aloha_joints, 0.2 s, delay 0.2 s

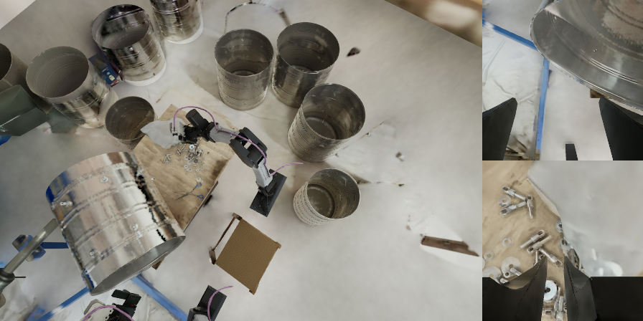R joints -11 110 69 0 -36 -30, 488 -317 80, 71 46 -54, 57 -82 4, 17. L joints 16 58 75 -51 14 10, 275 352 305, 83 -2 -56, -2 -100 0, 87. Camera -9 -16 1324, 14 -27 -95, -88 -48 0
[0.273, 1.018, 1.304, -0.897, 0.241, 0.167, 1.00, -0.189, 1.919, 1.197, -0.002, -0.621, -0.531, 0.20]

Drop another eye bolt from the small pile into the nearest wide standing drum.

[0.273, 1.018, 1.304, -0.897, 0.241, 0.167, 1.00, -0.095, 2.006, 1.236, 0.067, -0.646, -0.537, 0.21]
